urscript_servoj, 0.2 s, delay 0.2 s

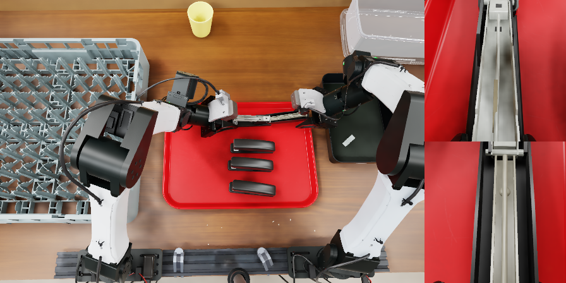R joints -11 125 83 -58 -33 -105, 367 -217 36, -5 58 -81, 100 3 -3, 43. L joints -19 129 66 5 54 54, 370 -35 16, 2 -87 -49, -100 -2 1, 29. Camera 64 30 785, 31 0 -95, -2 -100 0
servoj([-0.1847, 2.1759, 1.4462, -1.0102, -0.5833, -1.8345]) # right
rq_move(137) # right
servoj([-0.3293, 2.2566, 1.1596, 0.0913, 0.9436, 0.9409]) # left
rq_move(177) # left

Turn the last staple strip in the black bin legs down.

servoj([-0.1720, 1.9818, 1.5560, -1.2025, -0.4902, -1.5998]) # right
servoj([-0.3356, 2.2536, 1.1423, 0.1103, 0.9483, 0.9396]) # left
rq_move(255) # left
